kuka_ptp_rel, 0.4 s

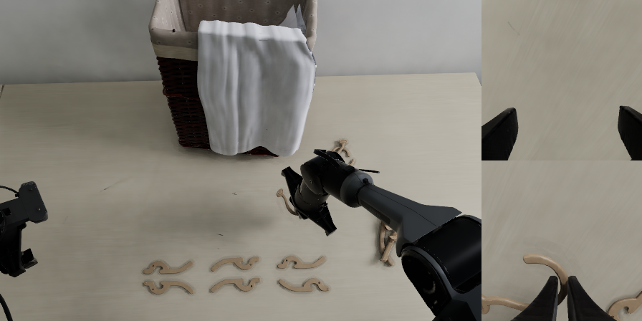R joints 28 107 -63 -2 50 87, 297 -144 65, 1 1 -100, -85 -52 -1, 7. L joints 30 84 -48 1 58 88, 205 427 124, 2 2 -100, -84 -54 -2, 79. Camera -2 3 855, 48 -1 -88, 0 -100 1

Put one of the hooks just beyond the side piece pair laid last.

R: PTP_REL {A1 9.16, A2 3.03, A3 -4.77, A4 -0.07, A5 1.30, A6 3.93}
R: GRIP(0.0)
L: GRIP(80.2)
